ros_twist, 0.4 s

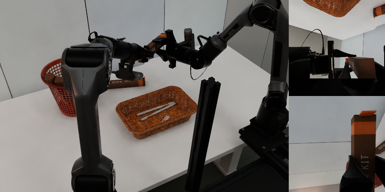R 409 -115 261, 95 25 -18, -17 -6 -98, 35. L 370 -38 267, 35 -78 -52, 85 50 -17, 46. Camera -431 415 829, 67 -38 -63, -49 -87 0

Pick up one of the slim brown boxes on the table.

right_twist: {linear: {x: 0.000, y: 0.000, z: 0.000}, angular: {x: 0.00, y: 0.00, z: 0.00}}
right_gripper: {position: 0.031}
left_twist: {linear: {x: 0.000, y: 0.000, z: 0.000}, angular: {x: 0.00, y: 0.00, z: 0.00}}
left_gripper: {position: 0.031}
